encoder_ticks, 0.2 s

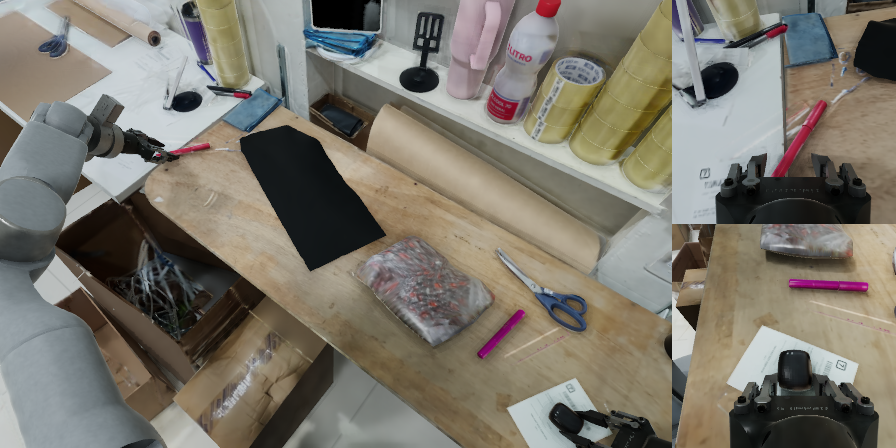R joints -131 25 87 120 29 -24 -65, 293 -331 23, 29 54 -79, 88 -47 0, 41. L joints 150 35 -60 -28 -95 8 50, 674 647 27, 62 -15 -77, -39 -91 -14, 54. Camera 69 28 820, 53 15 -83, 28 -96 0
561,2338,3033,3410,2378,1776,1311,41,3753,2448,1363,1730,971,2140,2622,54

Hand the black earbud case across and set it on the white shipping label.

561,2338,3032,3410,2378,1776,1311,0,3765,2452,1360,1735,966,2137,2619,53
